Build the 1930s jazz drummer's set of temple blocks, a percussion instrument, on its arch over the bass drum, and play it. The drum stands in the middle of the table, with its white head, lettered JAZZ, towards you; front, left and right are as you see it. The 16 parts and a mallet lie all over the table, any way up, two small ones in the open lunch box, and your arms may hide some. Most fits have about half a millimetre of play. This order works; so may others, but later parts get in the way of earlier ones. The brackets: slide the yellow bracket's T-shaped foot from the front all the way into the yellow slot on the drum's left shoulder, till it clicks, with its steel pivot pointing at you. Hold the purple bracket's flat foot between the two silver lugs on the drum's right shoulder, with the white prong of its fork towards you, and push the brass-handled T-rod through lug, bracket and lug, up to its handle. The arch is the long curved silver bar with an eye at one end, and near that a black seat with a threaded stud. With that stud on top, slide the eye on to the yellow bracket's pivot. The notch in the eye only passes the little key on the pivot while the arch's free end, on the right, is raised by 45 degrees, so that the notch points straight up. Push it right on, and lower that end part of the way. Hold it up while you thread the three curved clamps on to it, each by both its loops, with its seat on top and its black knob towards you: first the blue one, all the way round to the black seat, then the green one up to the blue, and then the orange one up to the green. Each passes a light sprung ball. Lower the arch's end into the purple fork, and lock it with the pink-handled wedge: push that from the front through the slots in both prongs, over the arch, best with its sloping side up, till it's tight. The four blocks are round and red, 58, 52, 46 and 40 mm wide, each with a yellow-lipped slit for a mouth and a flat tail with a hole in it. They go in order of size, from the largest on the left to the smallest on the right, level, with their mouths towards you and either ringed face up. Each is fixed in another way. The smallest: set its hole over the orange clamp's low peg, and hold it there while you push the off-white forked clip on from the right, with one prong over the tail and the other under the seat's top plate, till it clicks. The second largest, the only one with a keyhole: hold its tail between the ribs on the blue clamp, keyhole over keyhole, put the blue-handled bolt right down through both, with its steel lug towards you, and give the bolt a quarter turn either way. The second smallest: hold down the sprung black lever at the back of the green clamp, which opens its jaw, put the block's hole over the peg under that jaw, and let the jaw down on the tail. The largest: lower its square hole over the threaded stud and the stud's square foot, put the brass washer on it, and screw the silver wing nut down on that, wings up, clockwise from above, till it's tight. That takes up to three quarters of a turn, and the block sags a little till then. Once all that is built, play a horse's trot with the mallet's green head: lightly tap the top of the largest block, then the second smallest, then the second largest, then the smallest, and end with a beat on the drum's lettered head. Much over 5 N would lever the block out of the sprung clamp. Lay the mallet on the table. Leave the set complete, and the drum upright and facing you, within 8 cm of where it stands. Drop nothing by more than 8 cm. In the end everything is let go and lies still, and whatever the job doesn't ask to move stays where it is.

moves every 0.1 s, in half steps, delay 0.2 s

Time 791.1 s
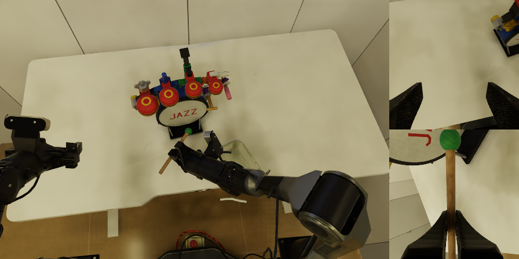C564 R482696327434560545548580463009 L423652316504579562600499494080

R500542450480488455492
R512542451483490451492
R518538451483492451492
R525534457486494448492
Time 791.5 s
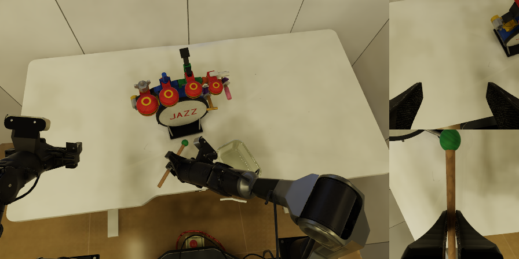C564 R481701318446578533567563460009 L423652316504579562600499494080

R530530461488496449492
R503522484491498452492
R471516506492500454492
R444510521494500463492
